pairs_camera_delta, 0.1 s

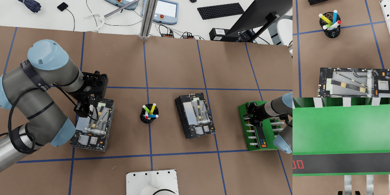R 577 119 1019, -17 36 92, 2 93 -36, 24. L -207 22 698, 9 41 91, -13 91 -40, 88. Camera 980, 17 -37 -92

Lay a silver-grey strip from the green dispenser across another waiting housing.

R: position x=+11 y=+2 z=+6 rotation rx=-0.1 ry=+0.1 rz=+0.0 grip=-1 | L: position x=+0 y=+0 z=+0
